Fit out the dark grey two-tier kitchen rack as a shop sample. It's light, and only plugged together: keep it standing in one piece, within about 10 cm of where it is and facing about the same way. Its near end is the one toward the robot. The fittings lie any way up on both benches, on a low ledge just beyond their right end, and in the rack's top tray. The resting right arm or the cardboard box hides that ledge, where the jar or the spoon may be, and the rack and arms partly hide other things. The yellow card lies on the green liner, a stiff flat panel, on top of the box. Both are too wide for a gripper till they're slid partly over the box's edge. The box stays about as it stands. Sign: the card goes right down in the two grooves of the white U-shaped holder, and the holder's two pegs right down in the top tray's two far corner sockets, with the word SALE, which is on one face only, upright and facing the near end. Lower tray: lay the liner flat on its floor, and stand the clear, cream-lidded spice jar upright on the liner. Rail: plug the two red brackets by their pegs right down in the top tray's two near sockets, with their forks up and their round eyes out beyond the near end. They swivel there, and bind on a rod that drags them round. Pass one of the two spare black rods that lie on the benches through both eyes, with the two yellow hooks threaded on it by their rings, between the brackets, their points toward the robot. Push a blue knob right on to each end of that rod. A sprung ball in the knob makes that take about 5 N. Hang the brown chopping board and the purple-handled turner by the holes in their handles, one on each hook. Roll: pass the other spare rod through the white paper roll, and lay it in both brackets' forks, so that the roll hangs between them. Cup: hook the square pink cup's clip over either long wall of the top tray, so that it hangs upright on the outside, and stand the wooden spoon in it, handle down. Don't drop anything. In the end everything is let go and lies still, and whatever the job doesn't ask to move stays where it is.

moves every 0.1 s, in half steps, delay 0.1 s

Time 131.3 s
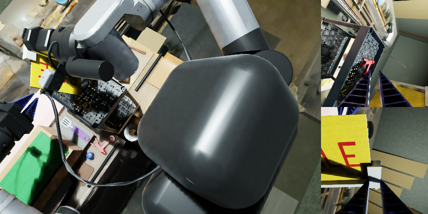C580 R414614316415548521450413498024e517585345 L395653292510554584487417555019e434629194

L486540497511520533500
L489526500508514523500
L493520498505508514500
L497508500504504507500
hold
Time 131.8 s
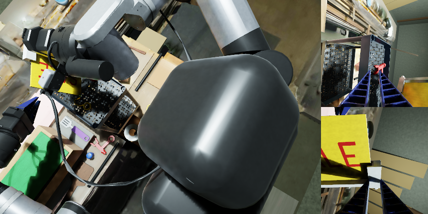C580 R414614316415548521450413498024e517585345 L392661291510550586516414548019e436632195

hold
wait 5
R500500506490508507490
R497502511480514513490
R494506520467524520490
R492508527455530525490
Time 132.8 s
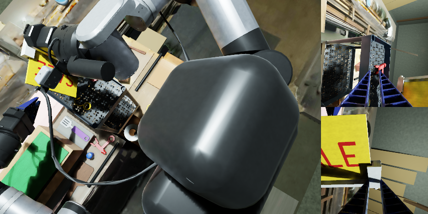C580 R413614319413544523457410512024e517588345 L392661291510549586516413547019e436632195

R490516531444536530490
R490524536436542534490
R490536536436544534490e485582492
R489544538436544534490e484590488
R490560536438542533490
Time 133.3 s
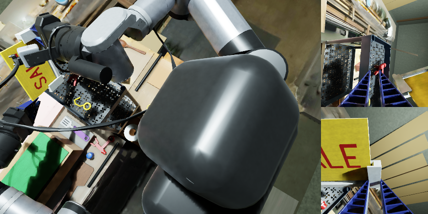C580 R410619328412532535499425566024e516603345 L392661291510549586516413547019e436632195

R490568536441542533490
R490582534442538532490
R492588532445536529490
R493588531449534525490
R492578527454532524490
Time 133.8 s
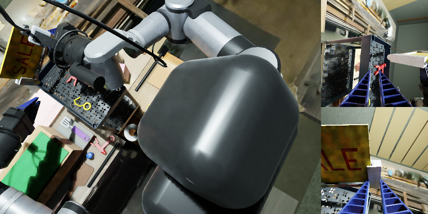C580 R408638338419529550544474586024e514624340 L392661291510549586516413547019e436632195

R491572522467522517490e506560468
R488568516478514512490e507552472
R488554511487508507490
R490538507
R494518500
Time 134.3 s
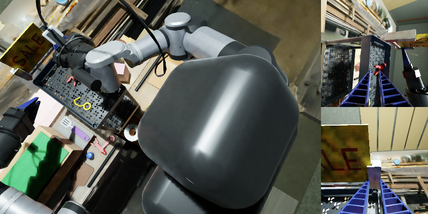C580 R405654344423531556559499581024e515636334 L392661291510549587516413547019e436632195

R499510496
R497500494
R497500494
R497500494
R497500494
R497500494
R499498496
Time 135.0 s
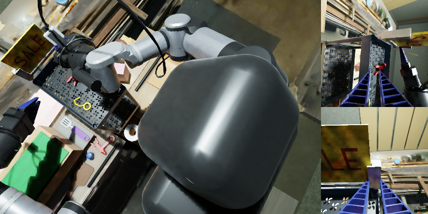C580 R405656344423531556559499581024e516636333 L392661291510549587516413547019e436632195

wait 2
R500504497
R502508496499500499490
R502510496
R501512499
R503514500
R501510499
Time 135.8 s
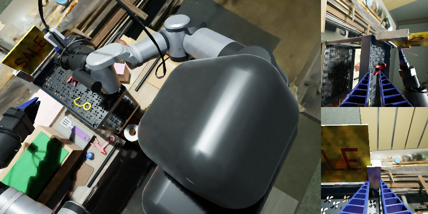C580 R405657343423532556559499581024e515637333 L392661291510549587516413547019e436632195

R501508499
R501508499
R501510499
R500510500
R500510500
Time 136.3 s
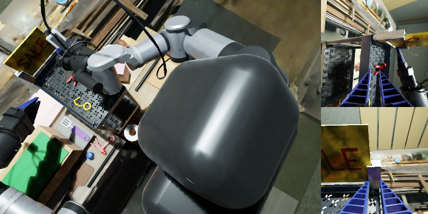C580 R405659343423532556559499581024e516638333 L392661291510549587516413547019e436632195

R503510500
R501512499
R501514499
R501514499
R501514499
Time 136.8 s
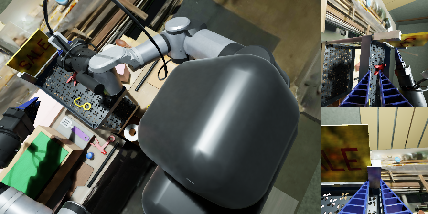C580 R405661343423532556559499581024e516639332 L392661291510549587516413547019e436632195

R501512499
R501514499
R500516500
R503518500
R504518499
